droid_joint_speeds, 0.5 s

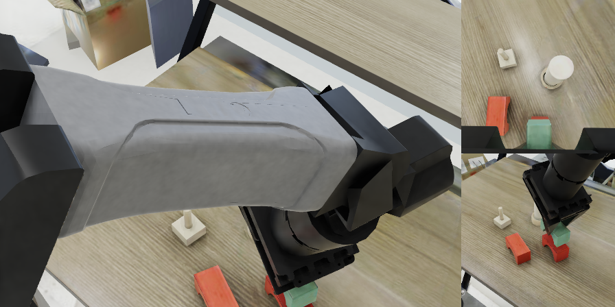R joints -20 86 57 -58 -28 -85, 252 -47 71, 20 43 -88, 91 -41 1, 27. Camera -18 -200 621, 49 42 -76, 65 -76 0

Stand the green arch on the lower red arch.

[0.00, 0.00, 0.00, 0.00, 0.00, 0.00, 0.75]
